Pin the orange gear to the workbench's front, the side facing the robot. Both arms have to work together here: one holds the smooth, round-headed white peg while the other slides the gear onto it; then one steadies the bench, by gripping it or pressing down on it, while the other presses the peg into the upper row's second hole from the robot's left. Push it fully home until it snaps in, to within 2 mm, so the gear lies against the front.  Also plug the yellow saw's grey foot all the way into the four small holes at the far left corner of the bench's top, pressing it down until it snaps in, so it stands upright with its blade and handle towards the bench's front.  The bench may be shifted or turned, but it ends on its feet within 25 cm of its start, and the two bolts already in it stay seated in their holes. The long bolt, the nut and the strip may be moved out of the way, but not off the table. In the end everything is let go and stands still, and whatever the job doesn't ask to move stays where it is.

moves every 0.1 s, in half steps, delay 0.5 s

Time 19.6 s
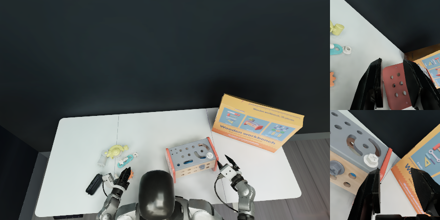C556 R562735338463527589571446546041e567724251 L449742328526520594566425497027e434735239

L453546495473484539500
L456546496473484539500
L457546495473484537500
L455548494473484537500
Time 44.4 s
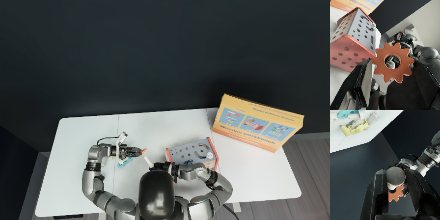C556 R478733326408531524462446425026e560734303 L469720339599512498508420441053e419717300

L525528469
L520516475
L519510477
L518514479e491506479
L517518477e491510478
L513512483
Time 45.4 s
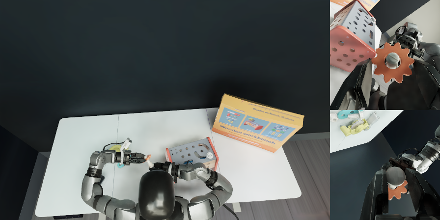C556 R478733326408531524462446425026e560734303 L474725333599513498509420440053e417721295

L505508491
L505508491
L506510489
L506510489e503522493
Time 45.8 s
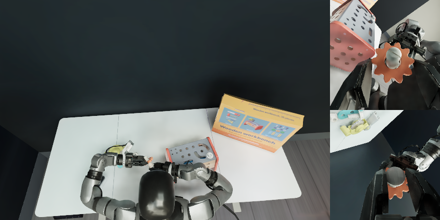C556 R478733326408531524462446425026e560734303 L476727330599513498509420440053e417722293

L505508491e505522493
L503508493
L500508496
L500508496
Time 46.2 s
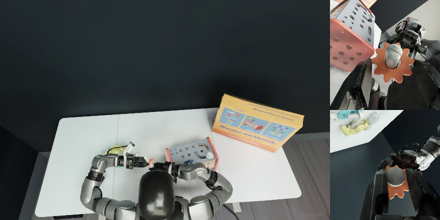C556 R478733326408531524462446425026e560734303 L477728329599512498509421440053e416723292

L500508496
L500508496
L501506498
L500504500
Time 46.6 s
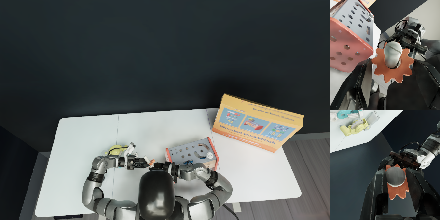C556 R477733326408531524463446425026e560734303 L478728329599512498508421440053e417725292

hold
hold
hold
hold
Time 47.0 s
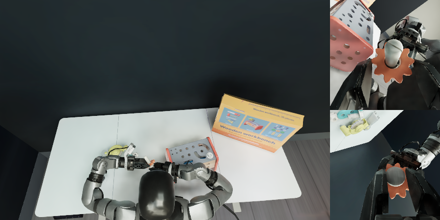C556 R477733326408531524463446425026e560734303 L478728328599512498508420440053e417726292

L500502500500500500516
L500502500500500500516
L500500500500500500514
hold
hold
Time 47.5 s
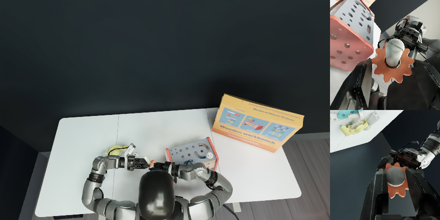C556 R477733326408531524463446425026e560734303 L478729328599512498508420440053e417726292

hold
hold
L474492507
L448482515
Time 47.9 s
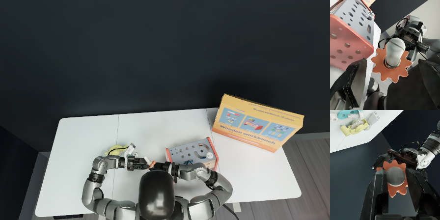C556 R478733326408531524462446425026e560734303 L478729328599512498509420440067e417726292

R528504493489504500490 L438482522503498503500
R557508485480508503490 L445484522505500504500
R575508477472508507490 L478496519515504510491
R574498479475508510490 L503506520525506518491
R574496479475506510490 L532512516532508523485
R574496479475506510490 L546516513535510526489
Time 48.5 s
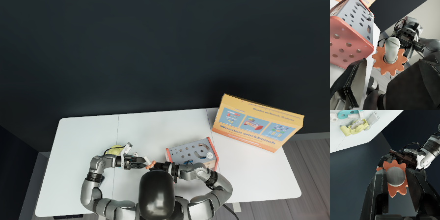C556 R479733326408532524461445426026e562733300 L471727330599511498508420440067e416723292

R572498480473508509490 L553518513537510527485
R570500484474510507490e509482435 L555518514539510527490
R566504482474508507490e504490444 L556520515539510527486
R565508482473508509490 L558520515539510527490
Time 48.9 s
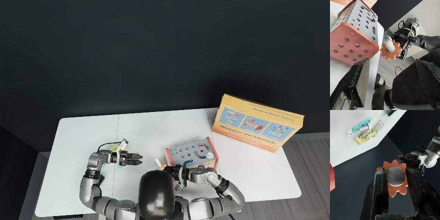C556 R491736323409534525458434438026e570729289 L470726333598518496511426433057e417721294

R562516478472508507490 L561522519539508527486
R558518477472510507490 L566524518539508527491
R553524477473510505490 L568526519539508527487
R549526478470510506490 L567526521539508527491
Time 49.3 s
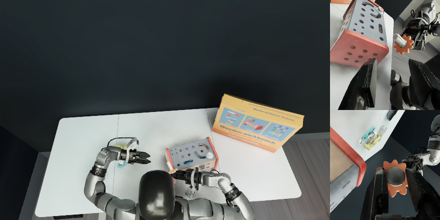C556 R504738319410535524457423453026e574724275 L479729334594533495515444419039e420722300

R545530476470510506490 L569526522539508527488
R541534475468510505490 L566528523539508527492
R540536472468510505490 L560532522533506525494
R538536474468510505490 L554532520531504520500
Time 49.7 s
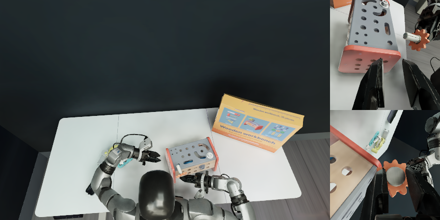C556 R515742315410536523458414471026e573723267 L493734337587549498516468406020e427723308

R525524479478508502490e502478488 L530524518520500514500
R522522482480506503490e505472491 L517524517514498507500
R518522485482506504490 L511524515509498504500
R519522488483508504490 L515526512508500501500
